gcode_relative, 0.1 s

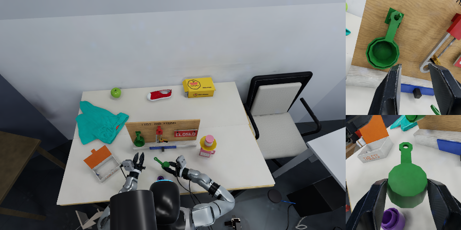R 280 -1 98, 45 86 -22, 73 -50 -47, 42. L 328 142 167, 97 -24 -2, -20 -86 46, 30. Camera -82 -23 1177, 55 -2 -84, -5 -100 -1

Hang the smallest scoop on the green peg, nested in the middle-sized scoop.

T1 G91 G1 X0.4 Y3.4 Z5.3 A2.8 B1.3 C2.0 S32.0
T2 G91 G1 X-5.5 Y-1.9 Z-0.2 A-2.6 B-1.1 C-0.9 S30.9
